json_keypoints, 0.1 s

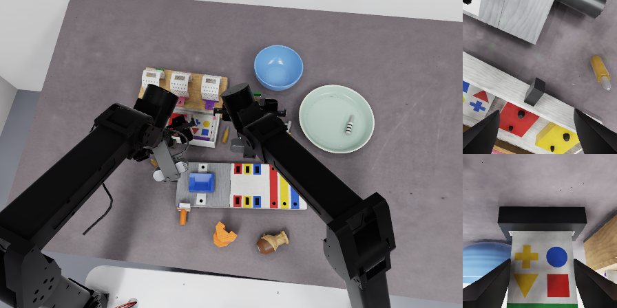R 519 -8 57, 70 3 -71, -4 100 0, 55. L 388 184 72, 26 -1 -96, -44 89 -13, 64. Camera 144 5 763, 31 3 -95, 9 -100 0
{"right": {"points": [434.7, -11.3, 142.5, 520.9, -45.5, 57.4, 517.7, 29.9, 57.4]}, "left": {"points": [356.5, 185.7, 187.7, 369.7, 221.1, 66.4, 406.8, 147.0, 77.6]}}

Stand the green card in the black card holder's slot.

{"right": {"points": [436.0, -11.0, 135.6, 520.8, -24.9, 50.2, 519.4, 9.4, 50.1]}, "left": {"points": [356.4, 185.6, 187.7, 369.8, 220.8, 66.4, 406.6, 147.3, 77.5]}}
